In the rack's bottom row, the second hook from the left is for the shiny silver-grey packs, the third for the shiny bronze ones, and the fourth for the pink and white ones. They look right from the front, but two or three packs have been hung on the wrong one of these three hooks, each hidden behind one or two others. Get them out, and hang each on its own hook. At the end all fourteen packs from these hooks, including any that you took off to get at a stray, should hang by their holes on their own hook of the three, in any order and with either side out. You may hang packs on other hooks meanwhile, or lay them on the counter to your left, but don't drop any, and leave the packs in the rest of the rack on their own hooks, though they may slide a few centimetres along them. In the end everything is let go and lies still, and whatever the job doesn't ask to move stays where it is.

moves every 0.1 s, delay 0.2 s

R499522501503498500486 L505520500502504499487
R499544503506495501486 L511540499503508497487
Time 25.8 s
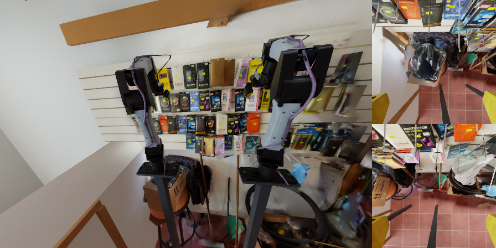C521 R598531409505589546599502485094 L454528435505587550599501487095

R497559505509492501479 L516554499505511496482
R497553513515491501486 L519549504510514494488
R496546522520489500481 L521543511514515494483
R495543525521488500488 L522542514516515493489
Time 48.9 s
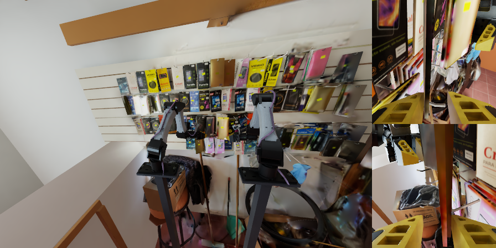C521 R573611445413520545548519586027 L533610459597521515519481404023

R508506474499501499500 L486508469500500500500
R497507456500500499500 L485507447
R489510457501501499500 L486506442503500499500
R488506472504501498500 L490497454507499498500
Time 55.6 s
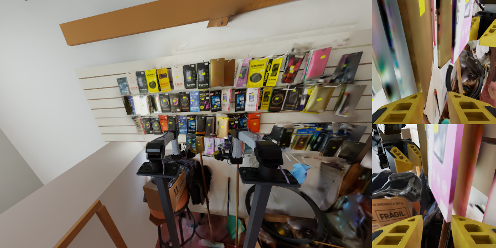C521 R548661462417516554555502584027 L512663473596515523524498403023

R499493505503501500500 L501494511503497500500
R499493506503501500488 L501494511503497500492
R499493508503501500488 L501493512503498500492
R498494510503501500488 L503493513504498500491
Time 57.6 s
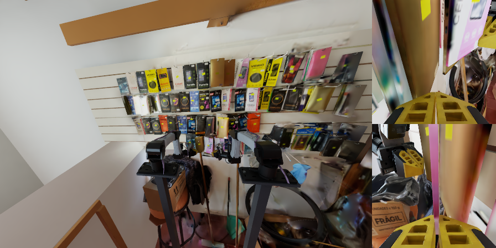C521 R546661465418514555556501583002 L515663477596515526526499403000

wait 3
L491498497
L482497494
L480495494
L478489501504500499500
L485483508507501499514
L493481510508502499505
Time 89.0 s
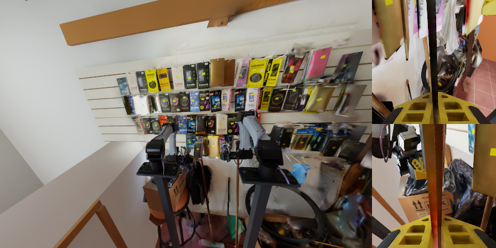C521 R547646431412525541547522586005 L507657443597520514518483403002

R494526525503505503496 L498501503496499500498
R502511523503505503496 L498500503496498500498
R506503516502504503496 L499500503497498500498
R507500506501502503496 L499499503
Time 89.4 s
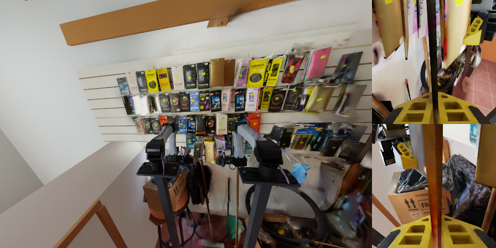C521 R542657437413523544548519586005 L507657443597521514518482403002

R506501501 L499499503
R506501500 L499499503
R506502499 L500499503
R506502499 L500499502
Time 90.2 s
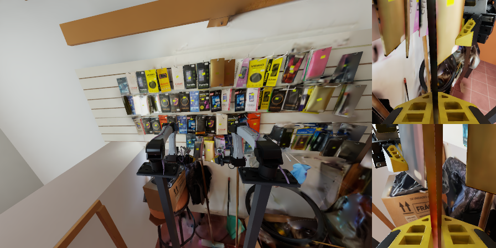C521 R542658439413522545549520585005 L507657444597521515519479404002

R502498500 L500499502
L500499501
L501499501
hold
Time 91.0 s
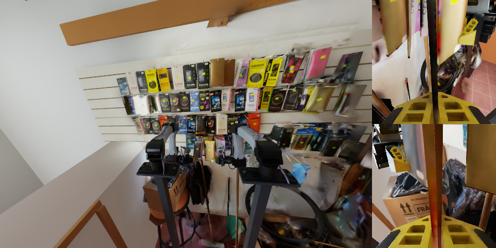C521 R543657439413520545548519585005 L506657444597521515520480404002

R501501503 L498498503
R501501506 L499498505
R501502507 L499498508
R501502509 L500497511
R502502509 L500496513
R500503508 L502496511
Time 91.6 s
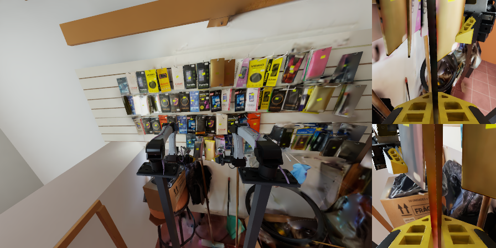C521 R543657441413520545549518586005 L507658445597521515520479404002

R498502508 L503496510
R497502507 L505497509
R496503508 L506498510
R498505508497502499496 L505500511
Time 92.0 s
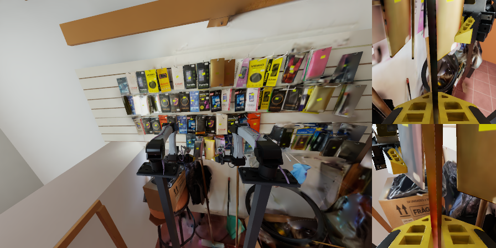C521 R543657443412519544548518586005 L507657447597521515520480404002

R500507508497502499496 L503502512
R503509508496503499496 L503505510
R503510508496503499496 L503507506
R502509506495503499496 L502508504497500500498
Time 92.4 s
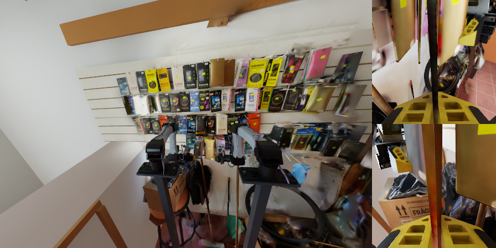C521 R543657445412518544546517587005 L508657450597520516520483403002

R501508506495503499496 L501507505
R501507508496503499496 L501506506
R501506511496503499496 L501505506497500500498
R501505511497503499496 L502505506497500500499
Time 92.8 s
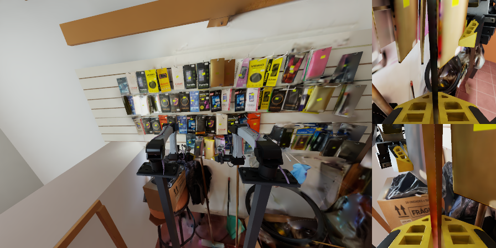C521 R543658447412519544547518587005 L508658452597520515519482403002

R500505508497502499496 L502504505
R500505505497502499496 L501504502
R500504504497502499496 L501504500
R500504503497502499496 L501504499
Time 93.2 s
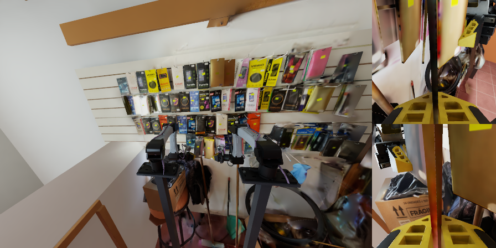C521 R543658448412519544547518586005 L508658454597521516520482404002

R500504503497502499496 L501504498
R500504503498502499496 L501504498
R500503503498502499496 L500504498
R500501502 L500504498
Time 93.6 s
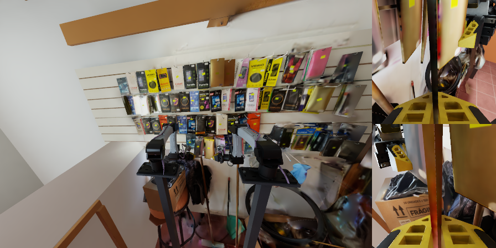C521 R543659448412520544547519586005 L508658454597520516520482404002

R500501502 L500503497
L500503496
L500503496
L500503496
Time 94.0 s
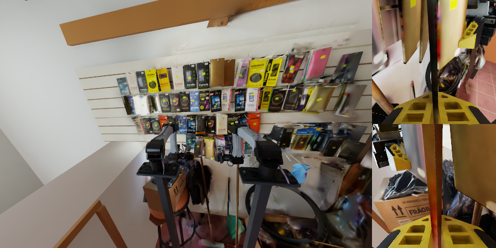C521 R544659449413521545549520585005 L509658454597520516520481404002

L500502497
L500501497
hold
hold
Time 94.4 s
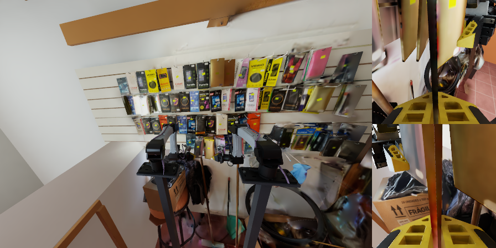C521 R544659449413521545549520585005 L509659454597521515520480404002

hold
R500501500500500500509 L500501499501500500514
R500502500 L500502500501500500505
R501502501500500500519 L499502501501500500517
R502502501500500500518 L499502502501500500512
R504502500500500500516 L496502504501500500512
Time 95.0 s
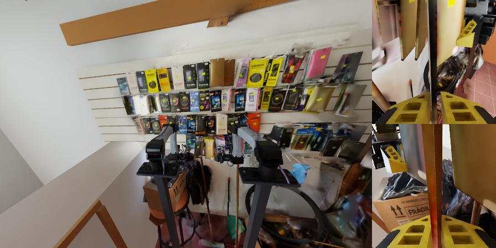C521 R544659449414521546549520585012 L508659453597521515520479404012

R505502499501499500505 L495502504
R510503496 L491504502
R514503494 L488506500
R518502485503498500500 L480503490503499501500
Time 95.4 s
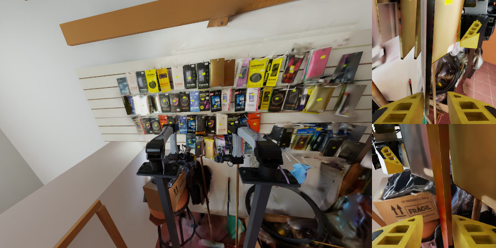C521 R545660449414522546550522584027 L508660453597521515519478404023

R517500475504498500500 L476499480504499501500
R519495458505499498500 L470487471508496503500
R521487450508501497500 L466474472513494504500
R529478461513504495500 L460458489521491506500
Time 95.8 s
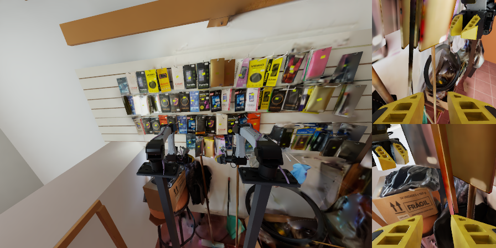C521 R551663443416525549554525580027 L501662446596523517523476406023

R537470478517505493500 L456449509529489508500
R547464495521507491500 L468459521527492507500
R553461499522507489500 L482474522521496506500
R558462495521508488500 L494488515514500505500
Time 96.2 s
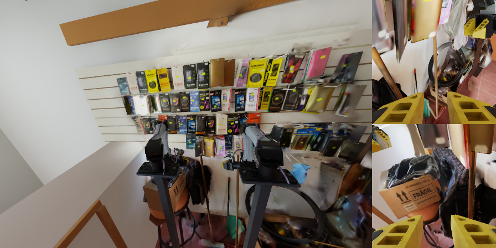C521 R565658430425528560566521572027 L488651441591524532536490407023

R561465490519509488500 L499493509509500504500
R539475492514504491500 L499493509507500503500
R516484496510498494500 L499493509506500502500
R496491498507494497500 L499493509505500502500
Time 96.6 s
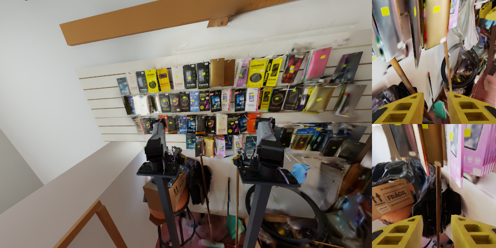C521 R585651428439528574578506562027 L487650441591524534536495407023

R490493497506493499500 L499494507504500501500
R492492498505494500500 L500497504
R493492498505494500500
R494493499504495500500
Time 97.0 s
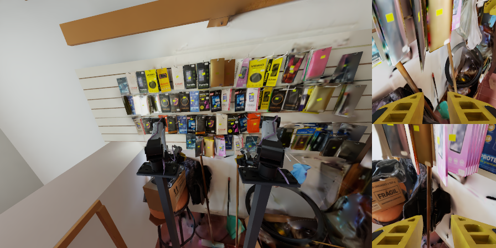C521 R585650428438528574577502564027 L487648444591524535536501407023

R496495500503496500500
R499496501
R500498501
hold
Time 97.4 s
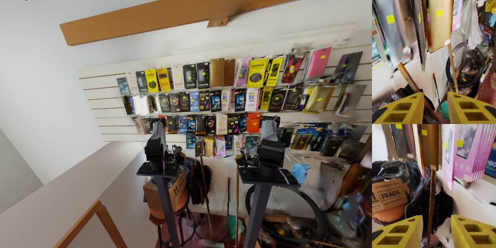C521 R583648427435525572574500567027 L487648444591524535536501407023

hold
hold
hold
hold
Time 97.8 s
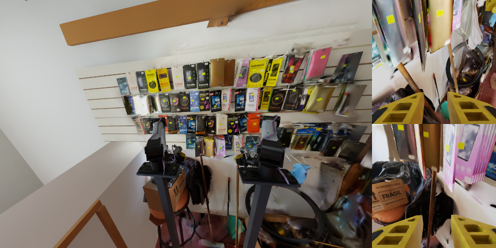C521 R583648427435525571574500568027 L487648444591524535536501407023

hold
hold
hold
hold
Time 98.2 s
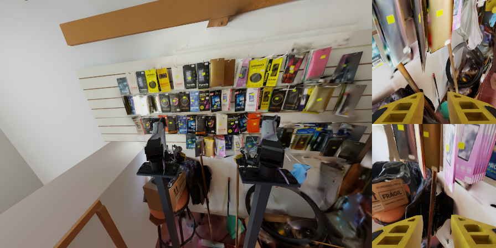C521 R583648427435525571574500568027 L487648444591524535536501407023

hold
hold
hold
hold
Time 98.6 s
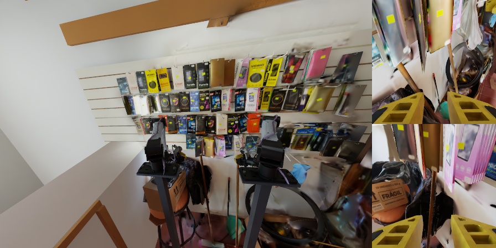C521 R583648427435525571574499568027 L487648444591524535536501407023

hold
hold
hold
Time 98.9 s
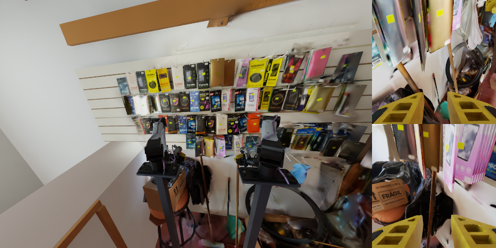C521 R583648427435525571574499568027 L487648444591524535536501407023

hold
hold
hold
hold
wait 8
done
